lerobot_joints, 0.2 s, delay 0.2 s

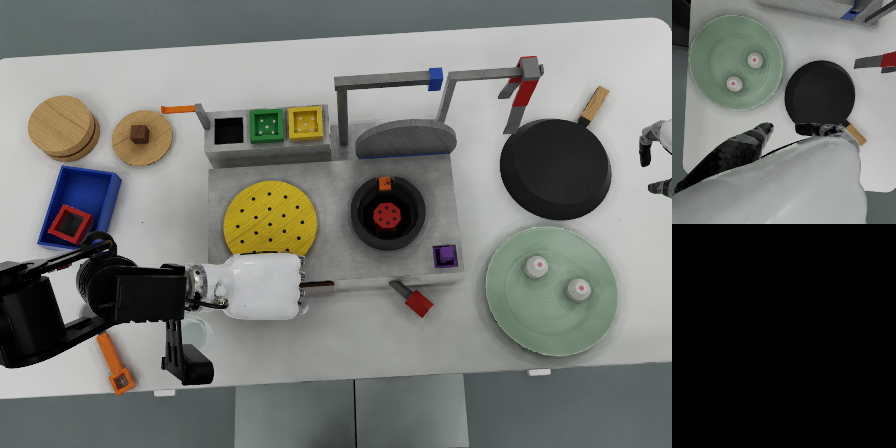R joints 43 -79 50 105 -88 36 -2, 393 -345 215, 6 18 -98, 98 15 9, 20, tips -1 127 192, 0 168 211, -15 120 159, -37 126 154, -58 132 150. L joints -76 41 14 -97 132 10 -21, 303 93 43, 5 -5 -100, -7 -100 5, 19, tips 6 108 200, 7 163 213, 18 115 159, 40 119 155, 62 123 151. Camera 150 -4 866, 30 1 -95, -5 -100 -3
{"right_j1.pos": 43.2, "right_j2.pos": -78.8, "right_j3.pos": 50.2, "right_j4.pos": 105.1, "right_j5.pos": -87.8, "right_j6.pos": 35.9, "right_j7.pos": -2.2, "right_grip.pos": 21, "right_thumb_x.pos": -0.7, "right_thumb_y.pos": 126.8, "right_thumb_z.pos": 192.0, "right_index_x.pos": -0.3, "right_index_y.pos": 168.4, "right_index_z.pos": 210.9, "right_middle_x.pos": -15.4, "right_middle_y.pos": 120.4, "right_middle_z.pos": 159.3, "right_ring_x.pos": -37.0, "right_ring_y.pos": 126.1, "right_ring_z.pos": 154.3, "right_little_x.pos": -58.4, "right_little_y.pos": 132.2, "right_little_z.pos": 150.3, "left_j1.pos": -75.5, "left_j2.pos": 41.0, "left_j3.pos": 14.1, "left_j4.pos": -96.5, "left_j5.pos": 132.1, "left_j6.pos": 10.4, "left_j7.pos": -20.9, "left_grip.pos": 19, "left_thumb_x.pos": 5.8, "left_thumb_y.pos": 107.8, "left_thumb_z.pos": 199.7, "left_index_x.pos": 7.3, "left_index_y.pos": 162.5, "left_index_z.pos": 212.6, "left_middle_x.pos": 18.3, "left_middle_y.pos": 114.7, "left_middle_z.pos": 159.2, "left_ring_x.pos": 40.5, "left_ring_y.pos": 119.3, "left_ring_z.pos": 155.2, "left_little_x.pos": 62.3, "left_little_y.pos": 123.1, "left_little_z.pos": 151.0}

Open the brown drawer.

{"right_j1.pos": 43.2, "right_j2.pos": -78.8, "right_j3.pos": 50.2, "right_j4.pos": 105.1, "right_j5.pos": -87.8, "right_j6.pos": 35.9, "right_j7.pos": -2.2, "right_grip.pos": 27, "right_thumb_x.pos": -0.7, "right_thumb_y.pos": 127.4, "right_thumb_z.pos": 191.8, "right_index_x.pos": -0.4, "right_index_y.pos": 167.6, "right_index_z.pos": 210.9, "right_middle_x.pos": -15.4, "right_middle_y.pos": 120.4, "right_middle_z.pos": 159.3, "right_ring_x.pos": -37.0, "right_ring_y.pos": 126.1, "right_ring_z.pos": 154.3, "right_little_x.pos": -58.4, "right_little_y.pos": 132.2, "right_little_z.pos": 150.3, "left_j1.pos": -75.5, "left_j2.pos": 41.5, "left_j3.pos": 14.2, "left_j4.pos": -98.0, "left_j5.pos": 132.4, "left_j6.pos": 9.8, "left_j7.pos": -20.0, "left_grip.pos": 9, "left_thumb_x.pos": 6.0, "left_thumb_y.pos": 109.4, "left_thumb_z.pos": 199.6, "left_index_x.pos": 7.3, "left_index_y.pos": 160.7, "left_index_z.pos": 212.4, "left_middle_x.pos": 18.3, "left_middle_y.pos": 114.7, "left_middle_z.pos": 159.2, "left_ring_x.pos": 40.5, "left_ring_y.pos": 119.3, "left_ring_z.pos": 155.2, "left_little_x.pos": 62.3, "left_little_y.pos": 123.1, "left_little_z.pos": 151.0}
